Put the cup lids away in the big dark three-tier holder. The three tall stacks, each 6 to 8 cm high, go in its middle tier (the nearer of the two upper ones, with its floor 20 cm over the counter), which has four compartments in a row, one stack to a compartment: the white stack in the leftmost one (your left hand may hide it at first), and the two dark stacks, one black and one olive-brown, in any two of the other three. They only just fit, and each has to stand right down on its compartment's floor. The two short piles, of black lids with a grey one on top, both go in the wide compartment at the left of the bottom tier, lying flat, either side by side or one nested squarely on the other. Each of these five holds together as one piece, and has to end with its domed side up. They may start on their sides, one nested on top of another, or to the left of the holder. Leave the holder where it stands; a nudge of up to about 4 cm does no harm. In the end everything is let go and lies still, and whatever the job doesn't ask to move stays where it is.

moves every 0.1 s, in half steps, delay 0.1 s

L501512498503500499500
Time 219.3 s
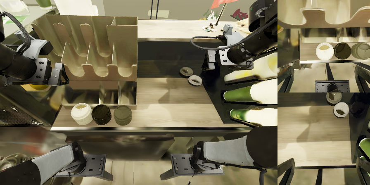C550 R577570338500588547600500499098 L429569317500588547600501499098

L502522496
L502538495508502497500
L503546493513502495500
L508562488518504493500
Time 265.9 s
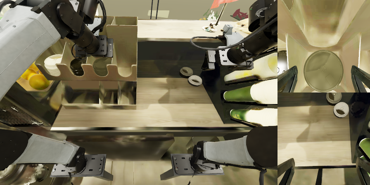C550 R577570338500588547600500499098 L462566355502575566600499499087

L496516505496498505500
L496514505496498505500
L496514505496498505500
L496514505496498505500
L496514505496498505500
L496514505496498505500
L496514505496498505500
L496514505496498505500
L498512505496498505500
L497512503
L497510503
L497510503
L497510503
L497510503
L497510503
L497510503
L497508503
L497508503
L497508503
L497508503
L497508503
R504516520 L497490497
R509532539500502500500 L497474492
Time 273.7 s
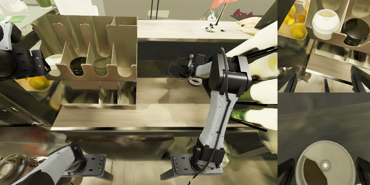C550 R594633417516556581598500481098 L419558318481573566596500528085

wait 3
R500500500500500500495
R500500500500500500495
R500500500500500500490
R500500500500500500490
R500500500500500500490
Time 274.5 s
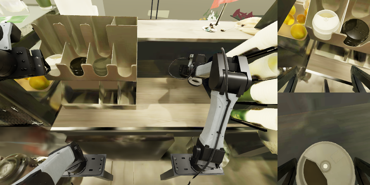C550 R594633417516556581598500481088 L419558318481572566596500528085

R500500500500500500490
R500500500500500500490
R500500500500500500495
R500472500500500500495
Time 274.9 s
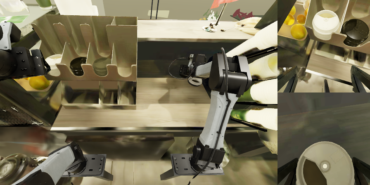C550 R594633417516556581598500481085 L419558318481572566596500528085

R500444500500500500495
R490428487502500496505
R480414471504500491500
R446418439504502480500
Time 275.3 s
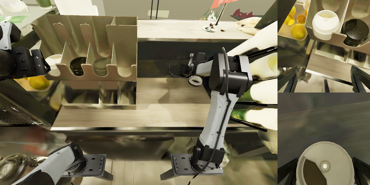C550 R593631417516559579598499480085 L419558318481572566596500528085

R415442405500506471500
R391462386497510468500
R388470378498512466500
R400462376504514467500
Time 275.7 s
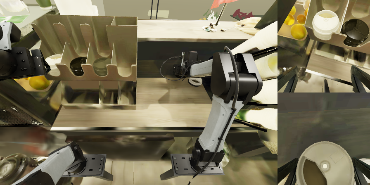C550 R573624402523557579597485482085 L419558318481572566596500528085

R410452377509516469500
R416450375515516472500
R417450371518514475500
R421452368520510476500
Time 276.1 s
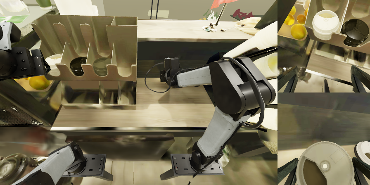C550 R551618384530548582594472483085 L419558318481572566596500528085

R423452367523506477500
R428452367524500480500
R431454366525496483500
R433452371525492487500
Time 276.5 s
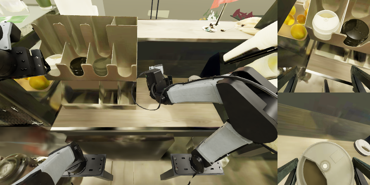C550 R533612366527537589592464487085 L419558318481572566596500528085

R432452378526490492500
R425454388523486502500
R420456399520484509500
R405474418511478514500
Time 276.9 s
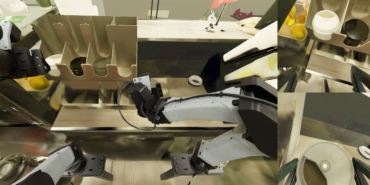C550 R513604347514525596593464496085 L419558318481572566596500528085

R387486434504472520500
R367496454497468521500
R355512462489466519500
R346520467485464519500
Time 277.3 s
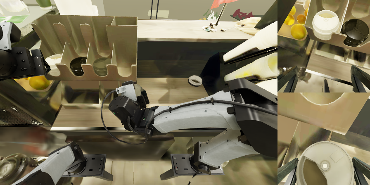C550 R489603336493524597595472514085 L419558318481572566596500528085

R338522465483462519500
R336524464481462518500
R335526462481462518500
R346526467481466518500
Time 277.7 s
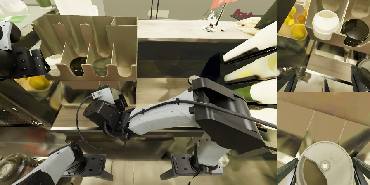C550 R465606331475529592593482531085 L419558318481572566596500528085

R356526469482468516500
R381524482487476514500
R397522491490480513500
R428520501491488509500
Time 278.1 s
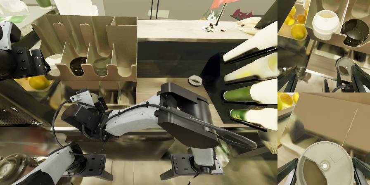C550 R440611328459533585588493546085 L419558318481572566596500528085

R447514507494492508500
R466506507498494505500
R479504508
R490502509
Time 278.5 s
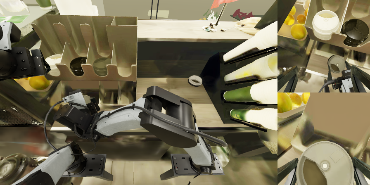C550 R433614328455533583587497549085 L419558318481572566596500528085

R495500506
R499498508
R499498506
R499500506
R499500506
R499498506
R499500506
R499498506
R501500507
R501500507
R499500506
R501500507
R497500523502508501500
R492498538504516502500
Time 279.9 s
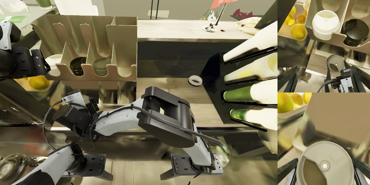C550 R431613328454532583587498549085 L419558318481572566596500528085

R494500552505524502500
R500500559507530503500
R507500569509534504500
R510498575508538506500
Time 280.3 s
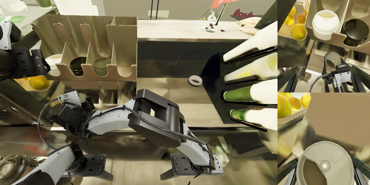C550 R427614334461529588591499541085 L419558318481572566596500528085

R513502574508538506500
R512506571508538506500
R511520560505532502500
R508530550503528499500
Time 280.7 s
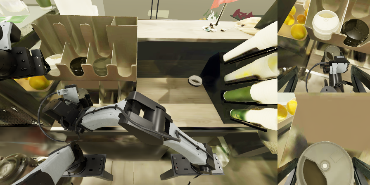C550 R425615342475524594597500526085 L419558318481572566596500528085

R506540540497518497500
R502546534493510497500
R501558533484498493500
R496570533474490489500
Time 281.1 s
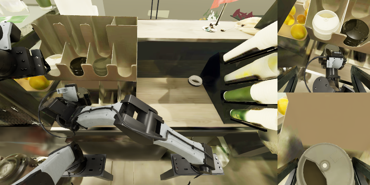C550 R423617346481526595598500520084 L419558318481572566596500528085

R491574529468482488500
R489574524465478489500
R490570513468478488505
R490566507473478488500
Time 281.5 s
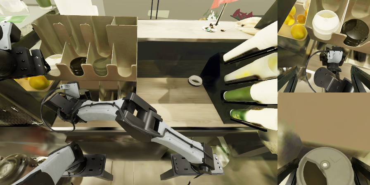C550 R422621349478536591597499524082 L419558318481572566596500528085

R490562507474478489500
R492562508474478489500
R494562508477478488500
R495564511478478486500
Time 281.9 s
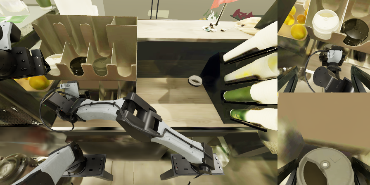C550 R422621348476539589597501526082 L419558318481572566596500528085

R495566511476478485500
R496566509476476485500
R496566509477478483500
R496566509479478484500
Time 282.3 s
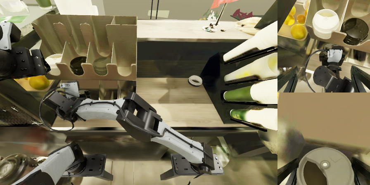C550 R421621349476540588597502526082 L419558318481572566596500528085

R496566509479478484500
R497566507479478484500
R495566506479478484500
R495566506479478484500
R495566506479478484500
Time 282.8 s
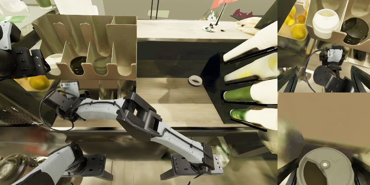C550 R422621349476540588597502526082 L419558318481572566596500528085

R495564506479478484500
R495566506479478484500
R495566506479478484500
R496566505479478484500
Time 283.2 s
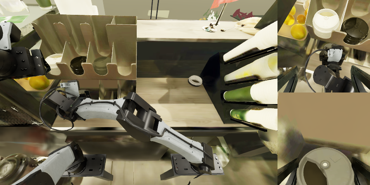C550 R421621349476540588597502526082 L419558318481572566596500528085

R496564505479478484500
R496566505479478484500
R500500500500500500500
hold
R502506501
R504506506
R505500502506500496500
R507494499513500495500
R514492498523500493500
R525496498529504484500
